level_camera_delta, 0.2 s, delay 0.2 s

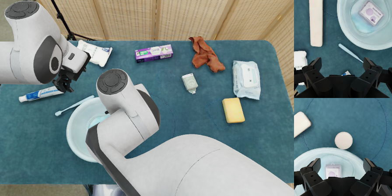R -78 689 182, 0 100 0, 48 0 -88, 85. L -265 622 317, 0 100 0, -40 0 -92, 85. Camera 833, 0 93 36, 100 0 0

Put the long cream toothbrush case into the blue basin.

R611481504500500500500 L580579541500507500500
